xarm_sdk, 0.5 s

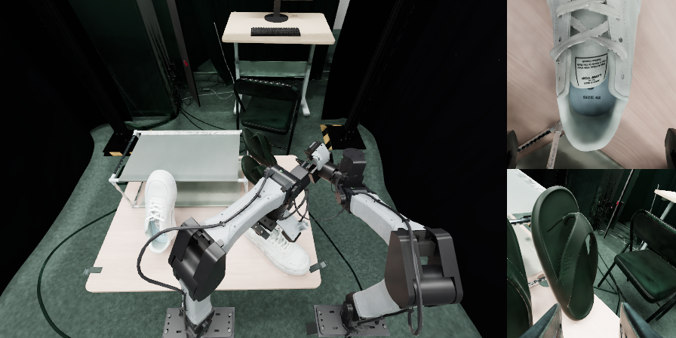R 459 -116 244, 77 61 -20, 64 -70 32, 39. L 257 12 162, 10 11 -99, -77 64 -1, 98. Camera -52 65 816, 63 -1 -78, -2 -100 0
right.set_servo_cartesian([458.5, -116.0, 244.2, 121.4, -67.7, 99.2])
right.set_gripper_position(337)
left.set_servo_cartesian([256.5, 12.4, 162.2, -179.5, 8.6, -129.8])
left.set_gripper_position(845)

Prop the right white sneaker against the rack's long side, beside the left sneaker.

right.set_servo_cartesian([458.4, -115.8, 239.8, 122.9, -67.8, 97.5])
right.set_gripper_position(340)
left.set_servo_cartesian([255.9, 15.0, 155.8, -181.2, 10.2, -131.4])
left.set_gripper_position(850)
